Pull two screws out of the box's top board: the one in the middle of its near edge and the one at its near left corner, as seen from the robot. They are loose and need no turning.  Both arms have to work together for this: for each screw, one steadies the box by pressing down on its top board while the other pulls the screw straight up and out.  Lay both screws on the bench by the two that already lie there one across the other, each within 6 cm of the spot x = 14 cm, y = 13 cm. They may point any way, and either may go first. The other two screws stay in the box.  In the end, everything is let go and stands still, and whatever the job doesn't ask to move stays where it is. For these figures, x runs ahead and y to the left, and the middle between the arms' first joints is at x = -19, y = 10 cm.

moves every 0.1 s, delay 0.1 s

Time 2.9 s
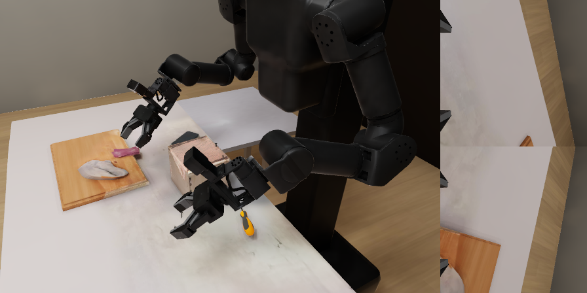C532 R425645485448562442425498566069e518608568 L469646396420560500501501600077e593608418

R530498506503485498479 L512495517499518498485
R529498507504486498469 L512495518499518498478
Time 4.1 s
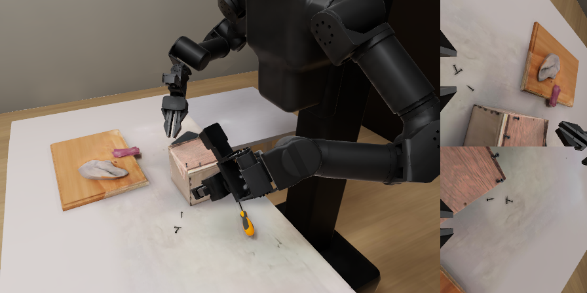C532 R459643492491573432401498511012e512587596 L484639418447565555572501569032e598591391

R514501504502493499494 L505498507499509500500
R515500504502492499495 L506498509500510500500
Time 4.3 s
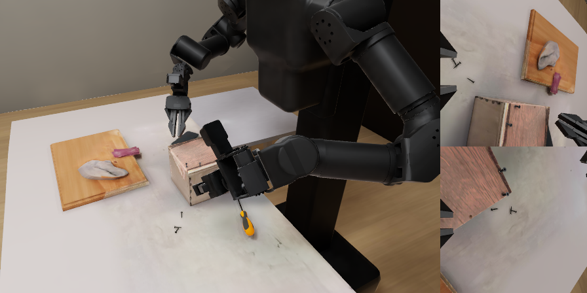C532 R462643493495574433400498506010e511584598 L485639419452566558577501563030e596590389

R515500504502492500500 L506497508500509499500
R514501503502494500500 L505498505499507499500
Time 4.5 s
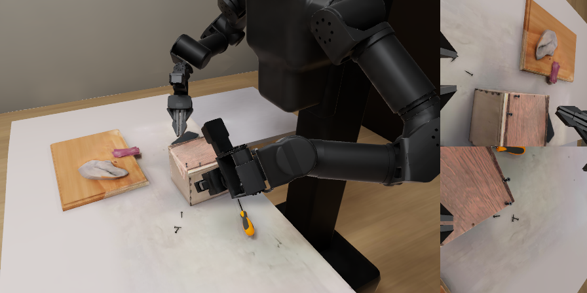C532 R465643494499575434400499500004e509583599 L487638421456565562582500558030e595589388

R512501502501495499496 L504498505499507500494
R510501502501496499500 L504498506499507500494
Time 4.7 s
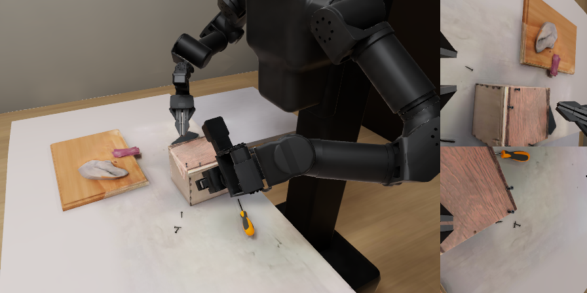C532 R467643494501576435400499497002e509581600 L488638423460566563584500554030e595588387

R508501502501496499500 L504499506499507499500
R508501502501496499500 L504498506500507499500
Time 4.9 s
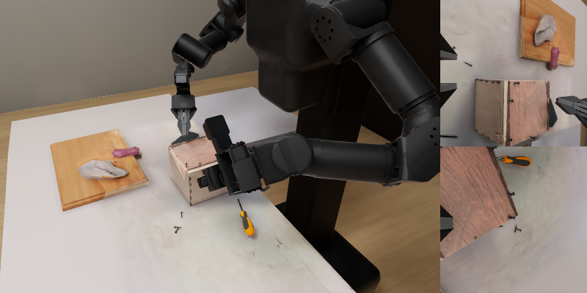C532 R468644494503576435400499494000e508580600 L489637424463566565587500549026e594588386

R508501502501496500500 L504498505500507500500
R506501501 L502499503499504500500
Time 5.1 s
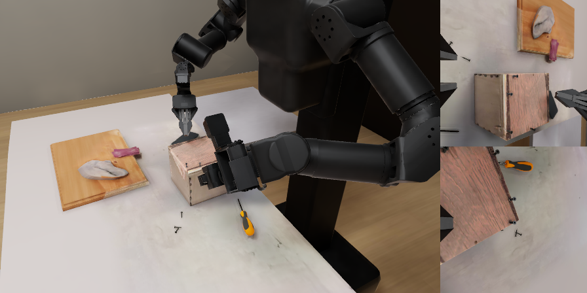C532 R470644495505576436400500492000e507579601 L490637425467566567589500545025e593588385

R504500500
R502500500
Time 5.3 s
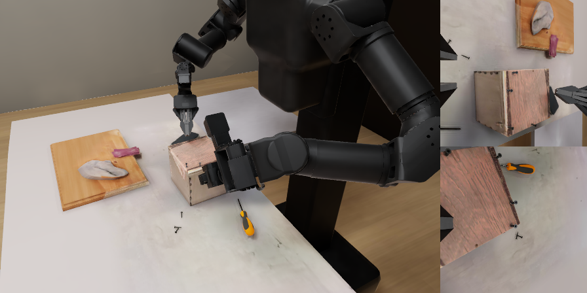C532 R470644495506577436400500490000e507579601 L490637426468567567590500543025e592588385

hold
hold
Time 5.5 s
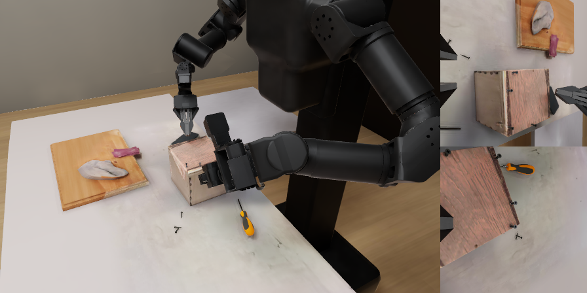C532 R471644495506577436400500490000e507579601 L490637426468567567590500543025e592588385

R503503498 L502501508
R504506496 L503502517
R503508495 L505503529
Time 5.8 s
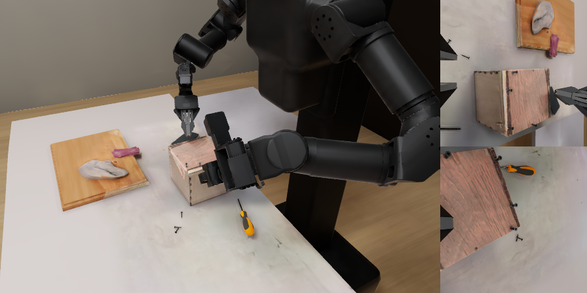C532 R472644494507577436401500489000e507579601 L490637427468567567590500543025e592588385

R501508496 L506504536
R501506496 L506502531
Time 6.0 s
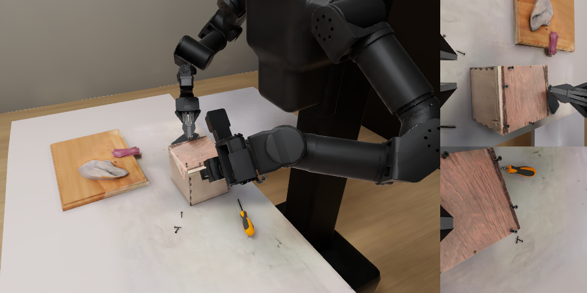C532 R473646494507577436401500489000e507580600 L491637433468568566590501543025e593589386

R501506496 L505502531
R501506496 L505504534
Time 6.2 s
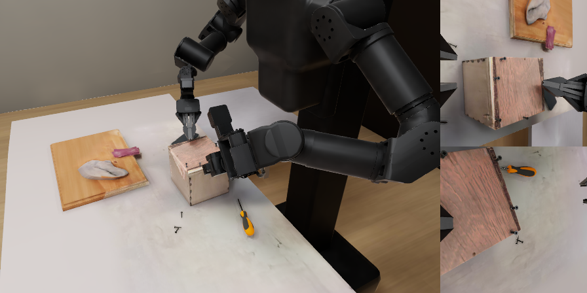C532 R473647493507577436401500489000e507581600 L492638439468568566590500543025e593591388

R501506496 L506503536
R500505497 L507503536
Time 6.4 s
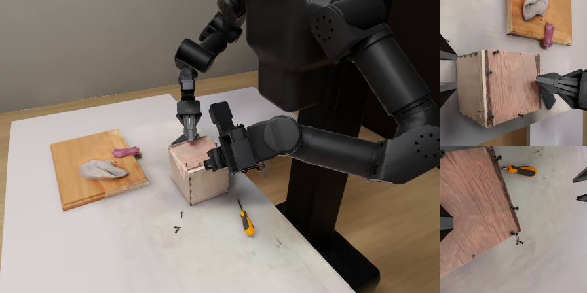C532 R474648492507577436401500489000e507581599 L493639445468568566590500543025e593593390

R499505498 L506503537
R499504499 L506502536
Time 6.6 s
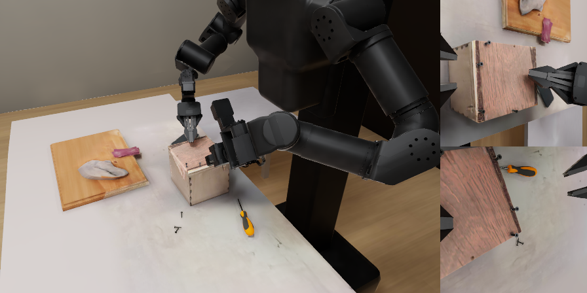C532 R474649492507577436401500489000e507582599 L494640452468568566590501543025e592595392

R499503499 L506502536
R499503499 L505502537
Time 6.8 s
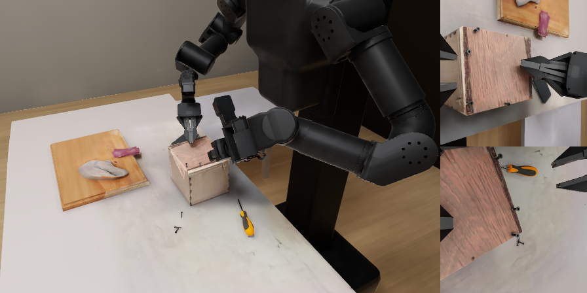C532 R474650492507577436401500489000e507582599 L495640458468568566590500543025e592597395

R499503499 L505502535
R499503499 L505501535
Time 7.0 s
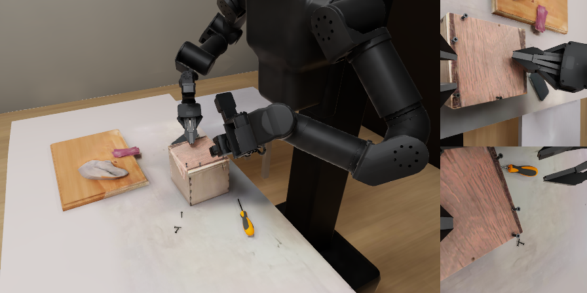C532 R474650492507577436401500489000e507582599 L496641465468568567590500543025e591599397

R499503499 L505502536
R498503499 L505501535
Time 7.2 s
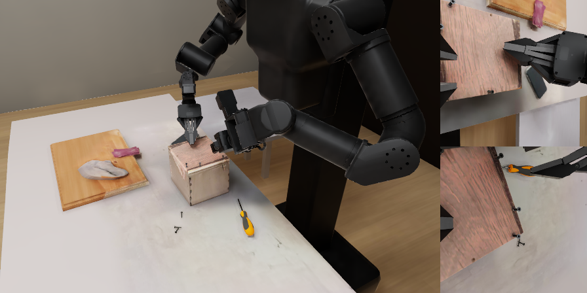C532 R474651492507577436401500489000e507583598 L497642472468568566590500543025e590601400

R498503499 L503504531
R498503499 L501505526
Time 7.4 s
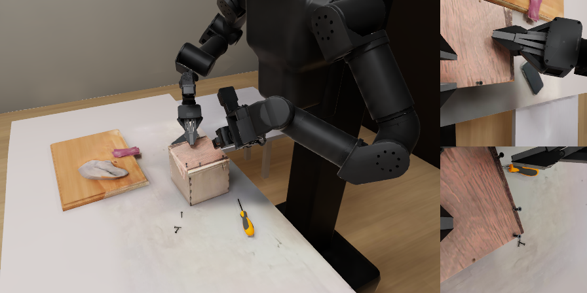C532 R474651492507577436401500489000e507583598 L498642478468567567590500543025e589604403

R499503499 L500506521
R499502500 L500505516
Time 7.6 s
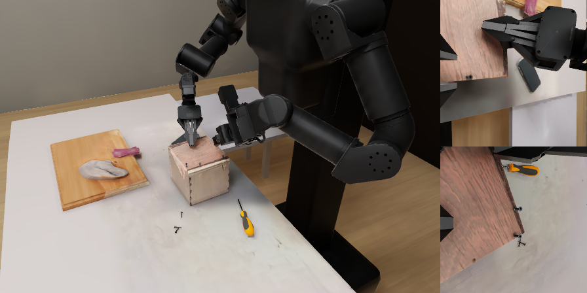C532 R474652492507577436401500489000e507583598 L498643483468567567590500543025e588605406

L499503510
R498502500 L498504508
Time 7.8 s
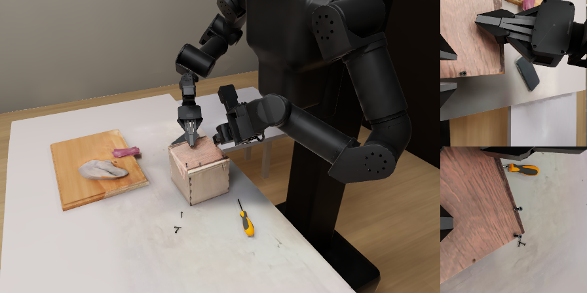C532 R474652491507577436401500489000e507583598 L498644486469567567591500542025e587606407

R498502500 L497505507
R499502500 L498505507
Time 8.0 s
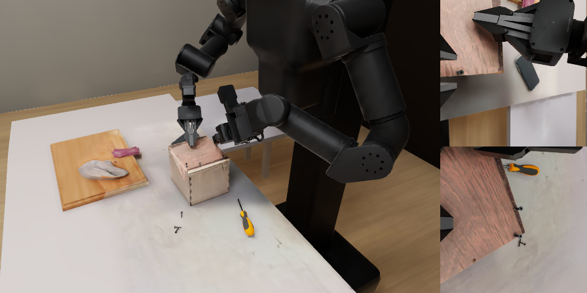C532 R474652492507577436401500489000e507583598 L498645487469567567590500543025e586607408

L498505506
R499502500 L497505506
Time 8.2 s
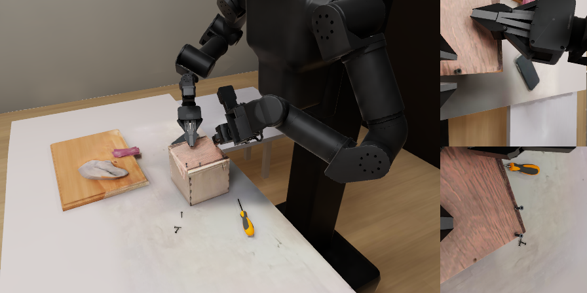C532 R474653492507577436401500489000e507583598 L498646488469567567590500543025e586607409

R499502500 L497504507
R499502500 L498503505
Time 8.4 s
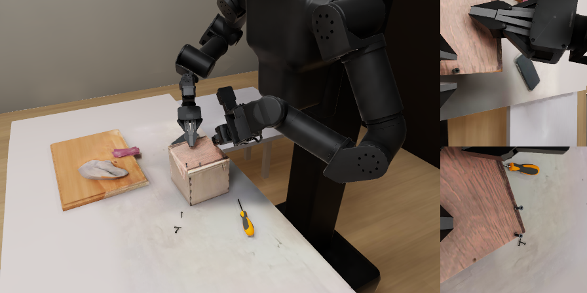C532 R474653491507576436401500489000e507583598 L497647489469567567590500543025e585608410

L499501503
hold
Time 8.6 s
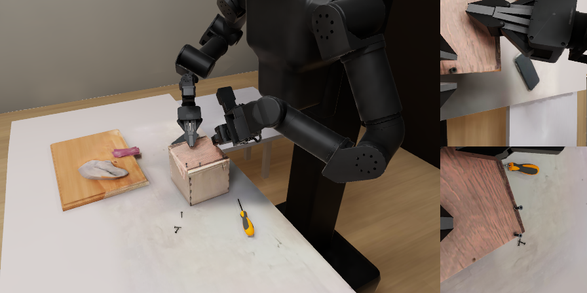C532 R474653491507576436401500489000e507583598 L497647490469567567590500543025e585608411

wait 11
L498503503
R500502501 L496506506
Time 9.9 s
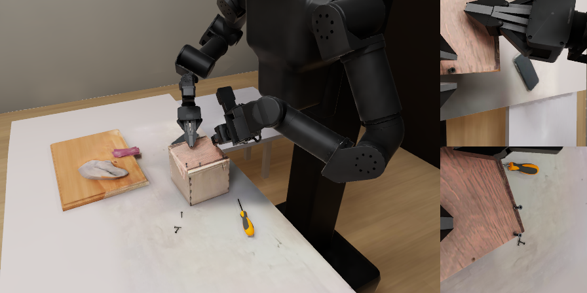C532 R474653491507576436401500489000e507584598 L497648491468567567590500543025e585608411

R500502501 L496508508
R500502501 L495508508
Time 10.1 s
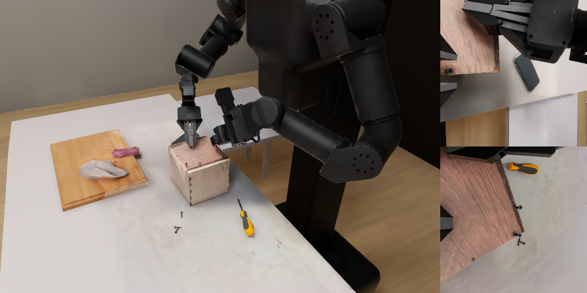C532 R474653491507576436401500489000e507584598 L496649492468567567590500543025e584609412

R500502501 L495507508501501500494
R500502501 L495507507501501500494
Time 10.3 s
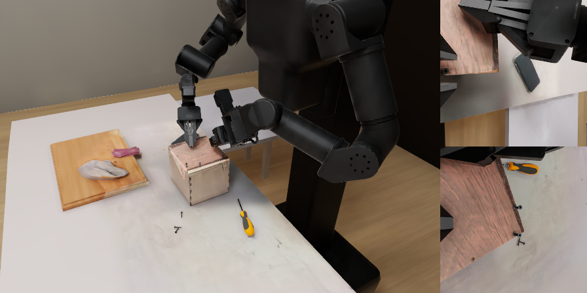C532 R474653491507576436401499489000e507584598 L495651494469567567590500543024e583610413

R500502501 L498504504500500500478
R500502501 L500501502500500500480
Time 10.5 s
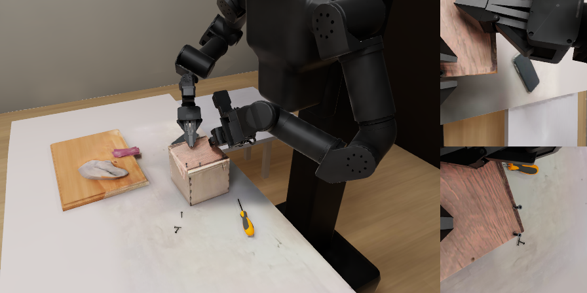C532 R474653491507576436401499489000e507584598 L494652495469567567591500542016e582610414

R500502501 L500500501500500500490
R500502502
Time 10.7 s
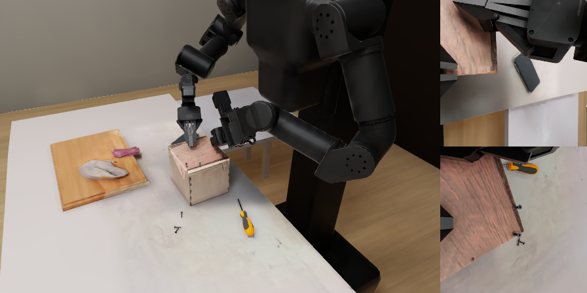C532 R474653491507576436401499489000e507584598 L494652495469567567591500542006e582610414

R500502502
R500502501
R500502501 L500495500
R500502502 L500491500
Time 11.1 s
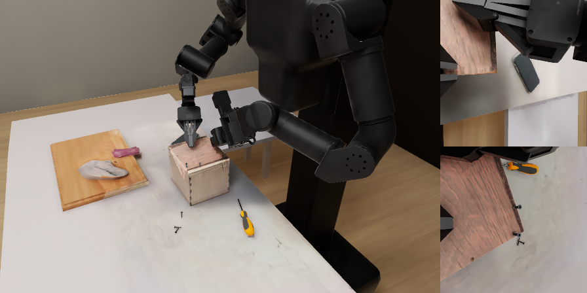C532 R473653491507576435401499489000e507584598 L494652495469567567590500543006e582610414

R501502502 L500487501
R500502502 L501487501
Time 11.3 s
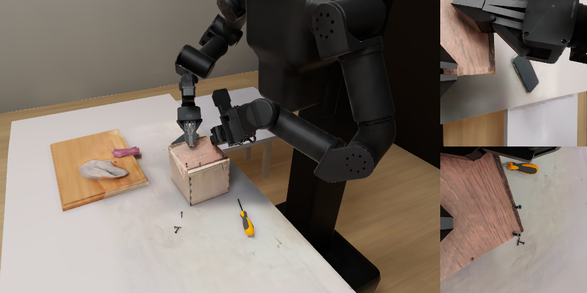C532 R473653491506576435401499489000e507584598 L494650495469567567590500543006e581610414

R500502502 L500491501
R500502502 L500493500
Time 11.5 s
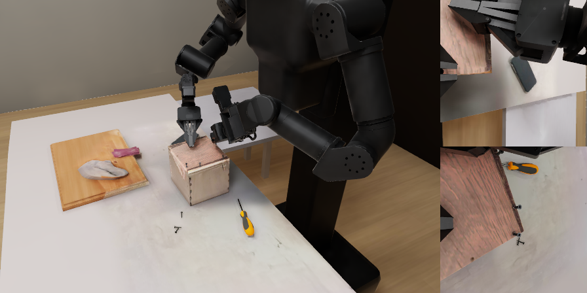C532 R473653491506576435401499489000e507584598 L494648495468567567590500543006e581610414

R500502502 L500493500
R500502502 L500491501
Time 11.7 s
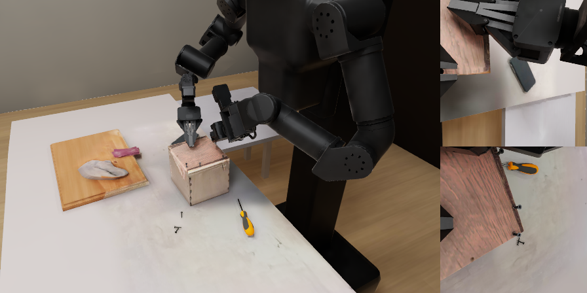C532 R473653491506576435401499489000e507584598 L494647495469567567590500543006e581610414

R500502502 L500491501
R500502502 L500492501
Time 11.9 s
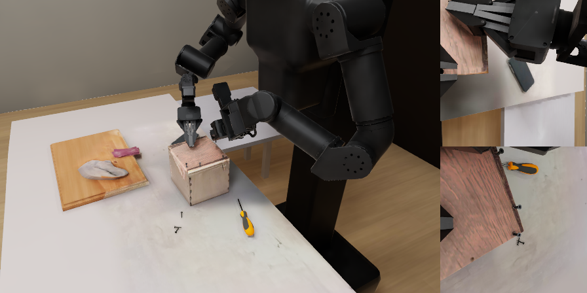C532 R473653491506576435401499489000e507584598 L494645495469567567590500543006e580610414

R500502502 L500493500
R500502502 L501496500
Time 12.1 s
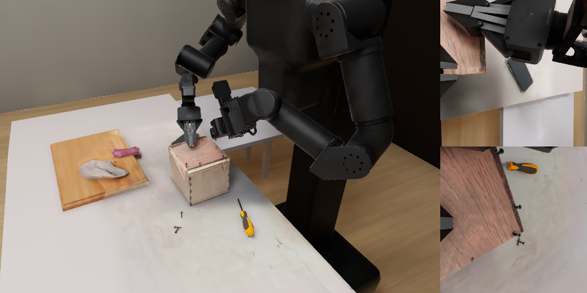C532 R473653491506576435401499489000e507584598 L494644495468567567590500543006e580611414

R500502502
R500502502
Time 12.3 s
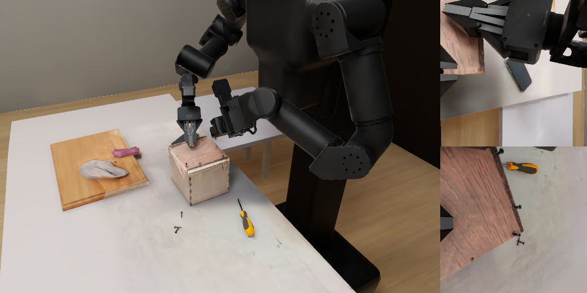C532 R473653491506576435401499489000e507584598 L494643495468567567590500543006e580611414

R500502502
R500502502
R500501502
R500502502
R500502502
R500502502
R500502502
R500502502
R500502502
R500502502
R500502502 L497498491499503499496
R500502502 L495497482498505498496
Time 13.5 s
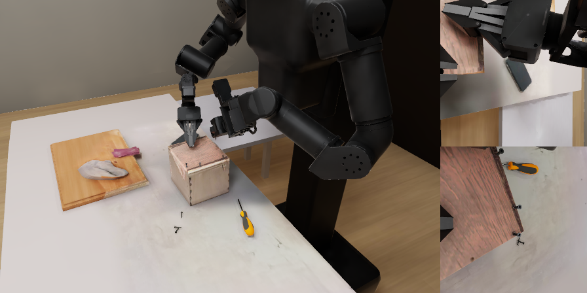C532 R473653491506576435401499489000e507584598 L494643495470567568591499541006e579610413

R500502502 L488495469497505498496
R500502502 L487494464496507497496
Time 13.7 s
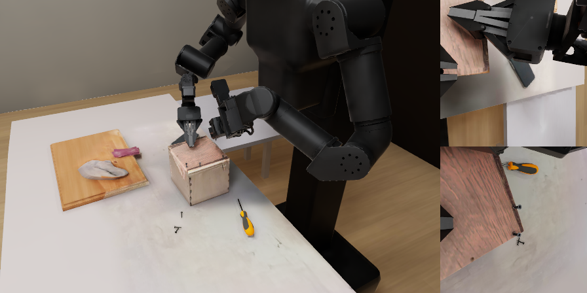C532 R473653491506576435401499489000e507584598 L494642491474568568593498537006e577609410

R500501502 L487494466496506498496
L486494467496506498496
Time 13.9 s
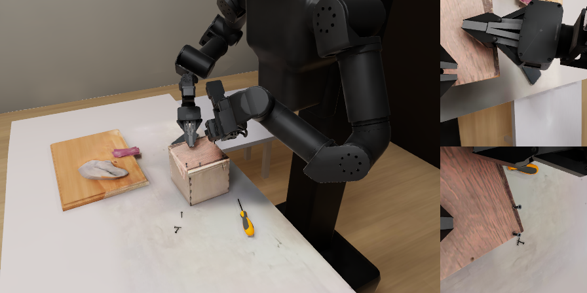C532 R473653491506576435401499489000e507584598 L492641484480571568595496532006e573608405

R500500502 L487496465496507497496
R500499502 L484496462495507497496
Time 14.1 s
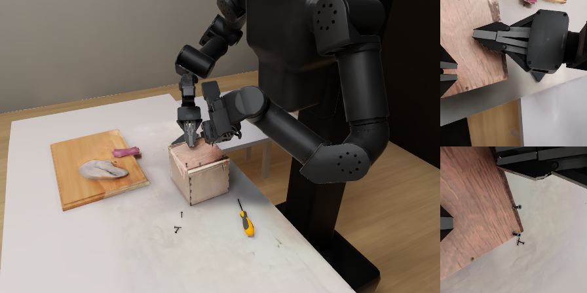C532 R473653491506576435401499489000e507584598 L491640478485573567596494527006e569606401

L483500463495507497496
L481504464496507497496
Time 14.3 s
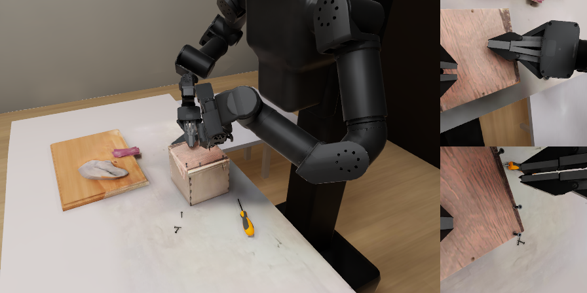C532 R473653491506576436401499489000e507584598 L488640471491575566597492522006e565603397

L482506463496507496496
L481510465495508496496
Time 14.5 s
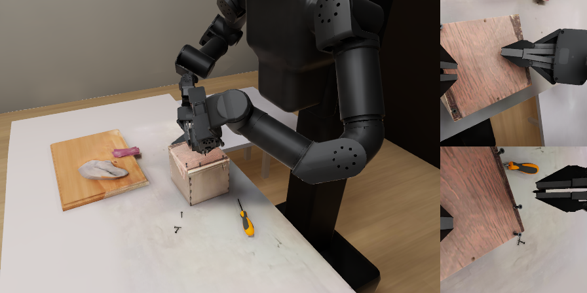C532 R473653491506576436401499490000e507584598 L485641465497577564598490516006e561600394

L480514468495508496496
L481517470496507496496
